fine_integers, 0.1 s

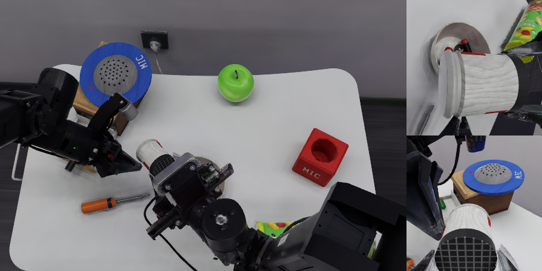R 285 49 148, 76 60 -25, 63 -77 9, 48. L 302 106 131, -7 -75 -66, -66 -46 59, 0. Camera 7 0 865, 43 -2 -90, 0 -100 2
28495,4899,14825,-20888,-8300,-16650,4778,30245,10638,13140,21483,-8473,2919,0

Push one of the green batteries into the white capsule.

29013,4215,14603,-21239,-8007,-16843,3752,29441,11427,13232,21408,-8490,2904,0
